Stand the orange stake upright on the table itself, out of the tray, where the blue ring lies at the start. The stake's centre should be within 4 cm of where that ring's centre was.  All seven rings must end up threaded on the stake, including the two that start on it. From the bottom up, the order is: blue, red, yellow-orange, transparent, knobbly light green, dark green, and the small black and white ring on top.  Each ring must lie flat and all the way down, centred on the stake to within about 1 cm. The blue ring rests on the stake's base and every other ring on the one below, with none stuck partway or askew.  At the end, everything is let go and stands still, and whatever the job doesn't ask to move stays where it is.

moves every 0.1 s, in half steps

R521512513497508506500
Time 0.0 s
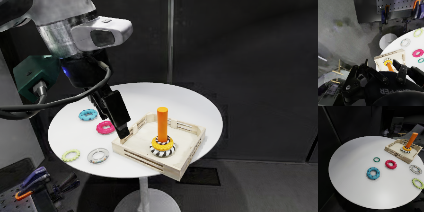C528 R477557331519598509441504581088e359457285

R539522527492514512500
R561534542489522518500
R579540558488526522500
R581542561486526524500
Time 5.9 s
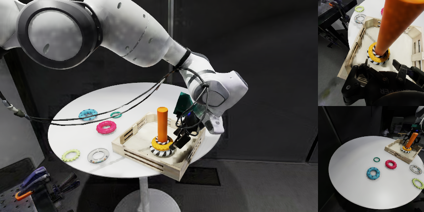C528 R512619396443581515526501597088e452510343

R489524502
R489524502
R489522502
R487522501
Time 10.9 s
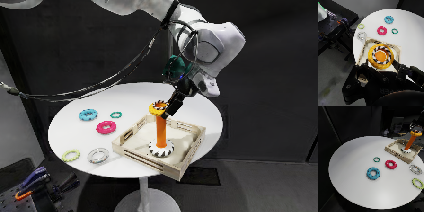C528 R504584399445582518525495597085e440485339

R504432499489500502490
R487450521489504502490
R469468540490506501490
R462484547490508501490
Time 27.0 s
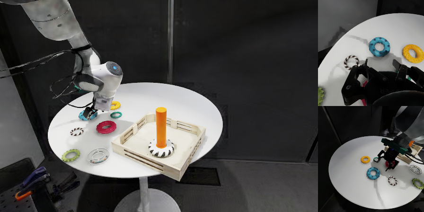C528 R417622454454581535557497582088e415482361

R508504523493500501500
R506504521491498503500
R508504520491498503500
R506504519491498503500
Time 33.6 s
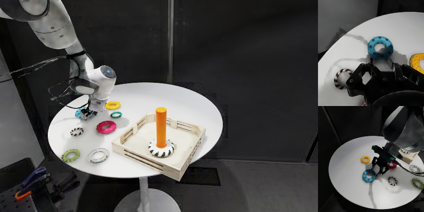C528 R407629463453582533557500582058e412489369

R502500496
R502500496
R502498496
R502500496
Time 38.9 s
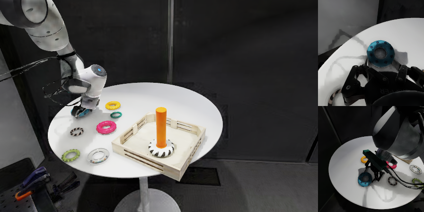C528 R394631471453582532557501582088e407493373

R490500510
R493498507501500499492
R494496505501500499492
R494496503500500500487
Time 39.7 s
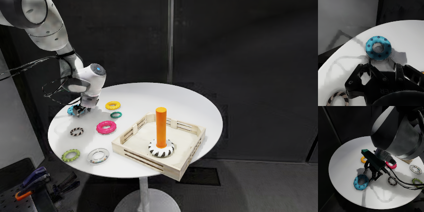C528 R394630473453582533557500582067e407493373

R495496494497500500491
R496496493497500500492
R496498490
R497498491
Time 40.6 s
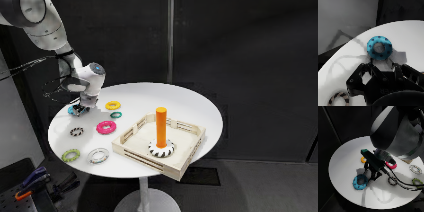C528 R393629473453582533557500582058e406493373

R497498491
R499498493
R499498496
hold
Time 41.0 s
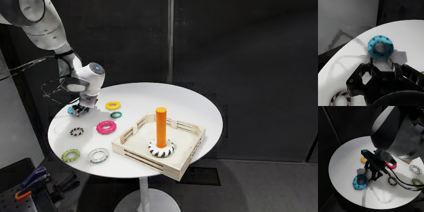C528 R393629472453582532557501582058e406492373

hold
hold
hold
R494502508501500501530
R487504512501500501530
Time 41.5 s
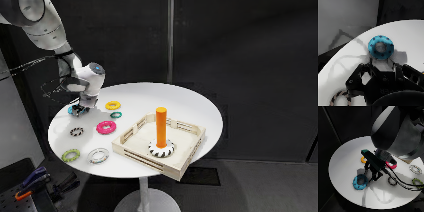C528 R393629472453582532557501582067e406492373

R482506519503500500526
R478506526503500500517
R478508529503500500507
R482508530
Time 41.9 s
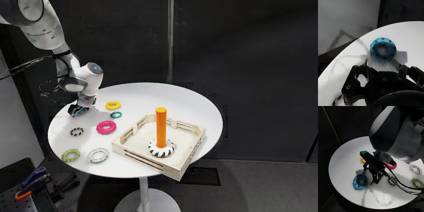C528 R389629472452582531556502583088e405492373

R487508534
R489510535
R492512535
R492514535
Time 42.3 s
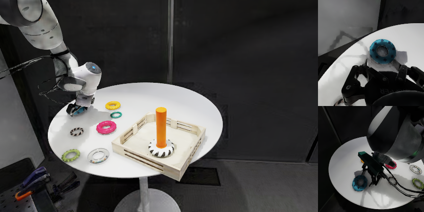C528 R387629473452582531556502583088e403493374

R493514534
R496512534
R499510531503504497492
R500508530503504497492
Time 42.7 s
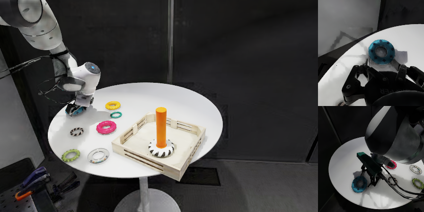C528 R386629474452582531556502583083e403493374

R502506528503502497488
R505504528503502497493
R506504527503502497488
R506504524503502497493
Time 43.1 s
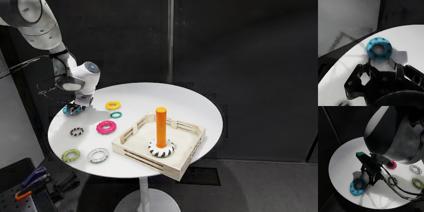C528 R385629475452582531557502582068e403493375

R506504524503502497488
R505504523503502497493
R505504523503500497495
R505504523
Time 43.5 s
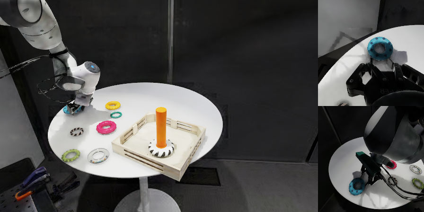C528 R385628475452582531557502582058e403493375

R505504520
R505508514
R504508510
R504508504
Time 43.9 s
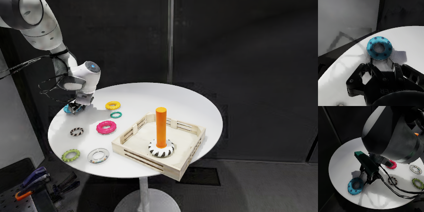C528 R386629477452582532557501582058e403495375

R501504501
hold
hold
hold
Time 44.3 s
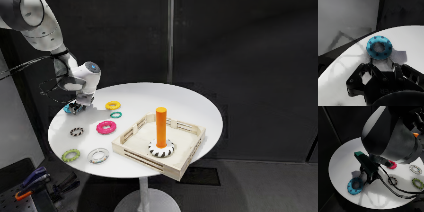C528 R386629478453582532557501582058e403495376

R491500503500500500529
R483504505500500500529
R476506509500500500525
R473506512500500500516
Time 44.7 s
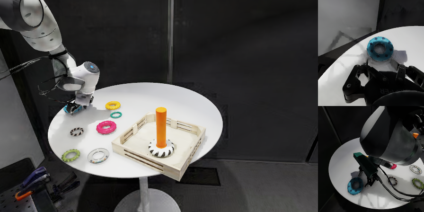C528 R384630478453582532557501582085e402496376

R477504513500502500507
R480504513
R485502514
R487502512
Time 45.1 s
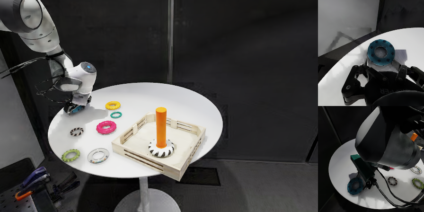C528 R381631480453582532557501582088e400497377

R488502511
R488502511
R490500510
R491500508
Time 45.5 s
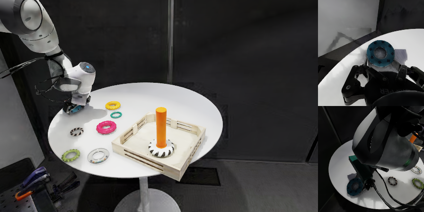C528 R379631481453582532557501582088e399498378

R493496507501500501493
R497496506501500501493
R497494506501500501486
R497492503501500501492
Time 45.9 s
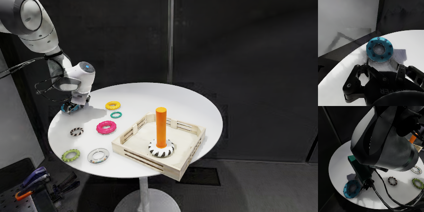C528 R379630482453582533557500582077e399498378

R496494501500500500486
R494492497499500501493
R494492497499500501487
R497488494499498501492
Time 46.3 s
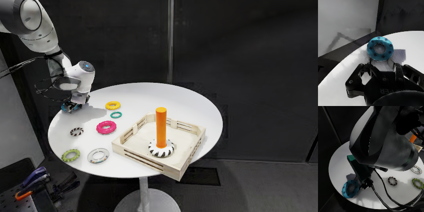C528 R379630483454582533558500582061e399498378

R499488493499498501495
R499490490
R499490490
R499490490
R499490490
R499490490
R499490490
R499490490
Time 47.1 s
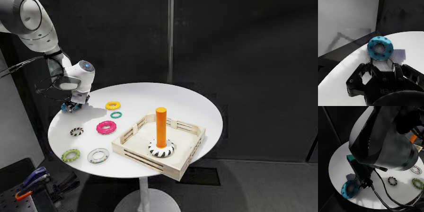C528 R379629483453582533557500582059e399497378

R499490490
R499492490
R499496493
R499498496
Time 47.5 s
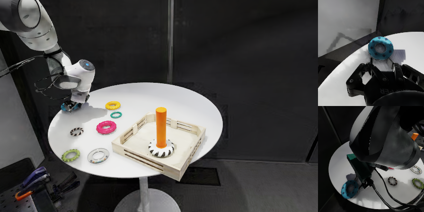C528 R379628482453582532557501582059e399496377

hold
hold
hold
hold
R496504507500500500529
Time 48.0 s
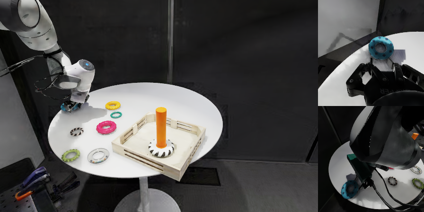C528 R379628482453582532557501582061e398496377

R488506514500500500529
R482508519500500500525
R479510525503500500516
R478510529503500500507
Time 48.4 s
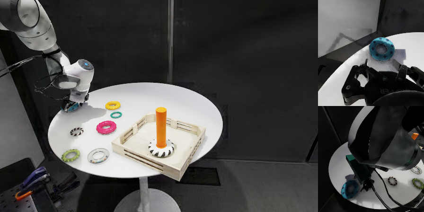C528 R377628482453582531556501583088e398496377

R479512530
R482514530
R483518532
R485518531
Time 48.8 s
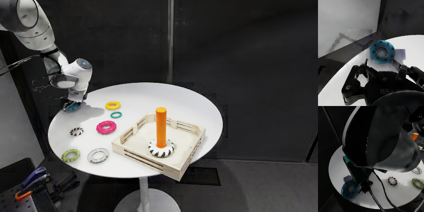C528 R374627483452582531556501583088e397496378

R486520532
R489518529
R491518528
R492516527501502499493
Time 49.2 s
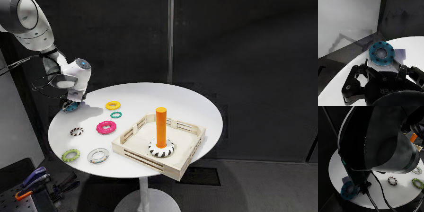C528 R373627484452582531556502583087e396497378

R493514525501502499493
R495512524501502499487
R496512523501502499493
R498510521503502497488
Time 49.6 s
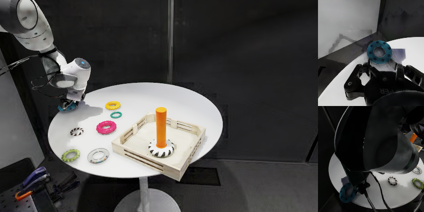C528 R372627485452582531557502582072e396497378

R499510520503502497494
R499510520503502497487
R499510520503502497492
R499510520503502497495
